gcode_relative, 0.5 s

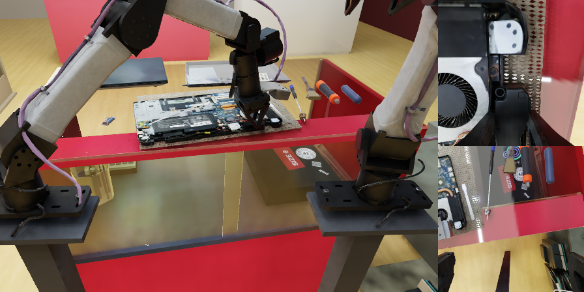R 277 -357 302, 47 -1 -88, -2 -100 0, 90. L 289 -133 25, 5 -23 -97, -97 -25 1, 24. Camera -414 3 417, 83 -5 -55, -5 -100 2

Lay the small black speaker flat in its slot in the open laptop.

T2 G91 G1 X-0.3 Y-0.8 Z-0.8 A0.0 B0.0 C0.0 S16.1
